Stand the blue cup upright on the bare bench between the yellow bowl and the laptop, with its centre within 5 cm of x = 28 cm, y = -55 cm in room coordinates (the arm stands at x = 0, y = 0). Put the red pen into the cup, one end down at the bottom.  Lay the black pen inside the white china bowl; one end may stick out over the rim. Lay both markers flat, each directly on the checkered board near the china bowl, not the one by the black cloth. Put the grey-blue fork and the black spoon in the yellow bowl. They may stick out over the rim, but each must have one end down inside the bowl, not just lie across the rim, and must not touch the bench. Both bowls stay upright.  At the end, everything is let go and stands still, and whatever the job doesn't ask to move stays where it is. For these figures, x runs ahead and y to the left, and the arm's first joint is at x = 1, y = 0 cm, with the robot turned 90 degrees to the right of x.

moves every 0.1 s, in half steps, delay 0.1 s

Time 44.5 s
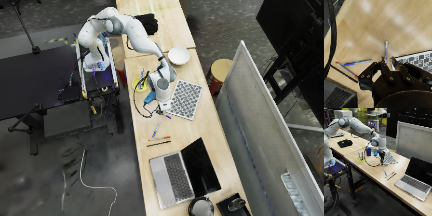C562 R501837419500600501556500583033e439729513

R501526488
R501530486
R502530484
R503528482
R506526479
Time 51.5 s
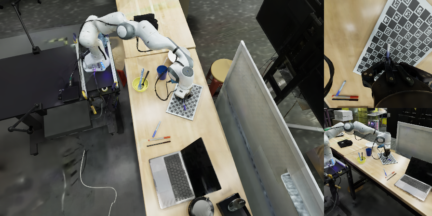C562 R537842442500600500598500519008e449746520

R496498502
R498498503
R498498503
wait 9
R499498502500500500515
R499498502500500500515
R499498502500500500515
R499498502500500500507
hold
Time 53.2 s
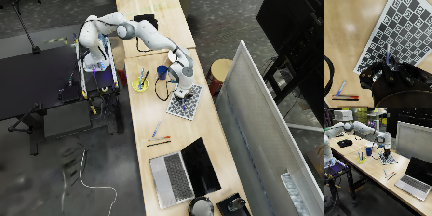C562 R537842442500600500598500519024e449746520

hold
hold
hold
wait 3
R499472502
R498442503
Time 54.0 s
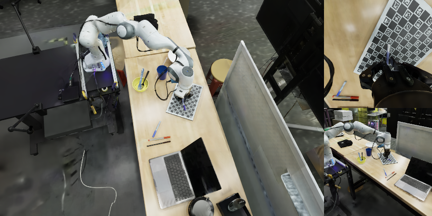C562 R537842443500600501598500519024e449745521

R479412534499514502521
R461392565499526504521
R449402584500532507519
R443420595501534506510
R441440591501534506500
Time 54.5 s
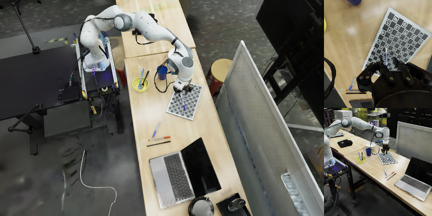C562 R535827450499600500600501509044e446734527

R448462566499528504500
R451466558499528504500
R454464558498530503500
R454456561496532502500
R464460551497526500500
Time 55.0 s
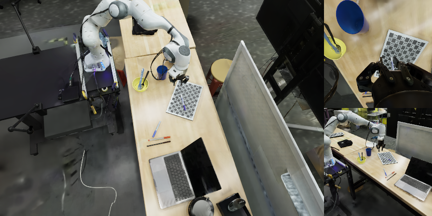C562 R526819465494600502599506491045e440721539

R465458556497528500500
R464460558497530500500
R459460564497534500500
R467464553496528499500
R469470554497528498500
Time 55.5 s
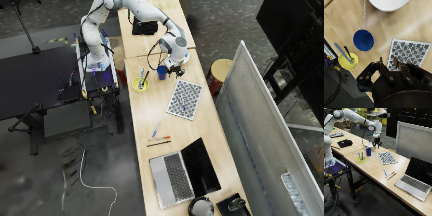C562 R519814478491600504596509474045e433712547

R471476548497528498500
R475480544495526496500
R481482536495524496500
R487482528494520495500
R497482510495516494500
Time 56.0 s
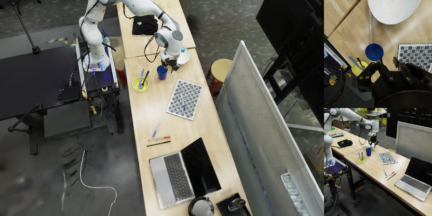C562 R511812490489599506591513461045e426706551

R504488501493512492500
R508494493493510492500
R509496492493510492500
R510498493493508492500
R513496492493508492500
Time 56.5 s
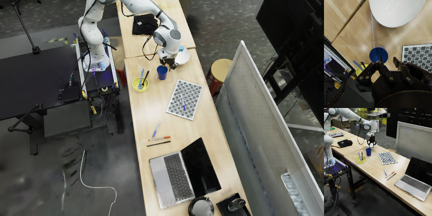C562 R508814494488599507589514456045e423704552

R515496494493508492500
R516494492493508492500
R520490487493508492500
R521486486494506491500
R523482482494504491500
